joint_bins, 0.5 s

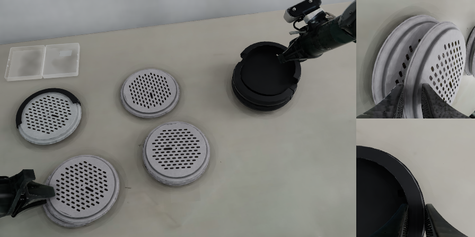R joints -17 125 -94 25 42 -54, 514 -395 85, 48 17 -86, 35 -94 1, 19. L joints 20 107 -32 -71 49 61, 258 205 48, 18 -68 -71, 18 -69 70, 20. Camera 7 -28 709, 50 -8 -86, -16 -99 0

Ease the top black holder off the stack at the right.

122 146 73 118 164 140 0 129 95 117 158 147 81 0
